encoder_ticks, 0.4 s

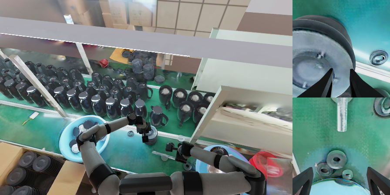R joints -82 87 -105 -140 23 54 -31, 206 -245 154, 0 -1 -100, 94 -34 0, 69. L joints -72 32 -77 -98 -25 -25 -71, 390 -5 164, 1 -2 -100, -8 100 -2, 20. Camera -65 -4 1173, 62 -3 -79, -6 -100 -1
1117,3040,856,450,2311,2667,1697,69,1230,2407,1168,932,1769,1766,1244,20

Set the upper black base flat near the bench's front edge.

1117,3040,856,450,2311,2667,1697,70,1210,2538,1114,757,1752,1829,1256,0
